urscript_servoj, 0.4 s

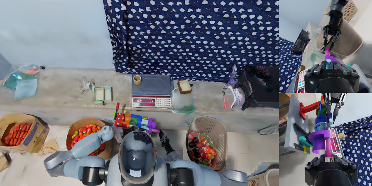R joints -64 24 -38 116 -26 -23 47, 345 -154 50, 90 40 -17, 26 -19 95, 24. L joints 46 -36 18 -115 24 -20 21, 335 -36 87, 22 -90 -37, -51 22 -83, 18. Camera -88 -12 1334, 52 2 -85, 4 -100 0
servoj([-1.1145, 0.4118, -0.6570, 2.0173, -0.4515, -0.3959, 0.8287]) # right
rq_move(195) # right
servoj([0.7958, -0.6229, 0.3189, -2.0085, 0.4229, -0.3435, 0.3621]) # left
rq_move(210) # left

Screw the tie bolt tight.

servoj([-1.0453, 0.2412, -0.6037, 2.2003, -0.2209, -0.3186, 0.5382]) # right
rq_move(255) # right
rq_move(211) # left
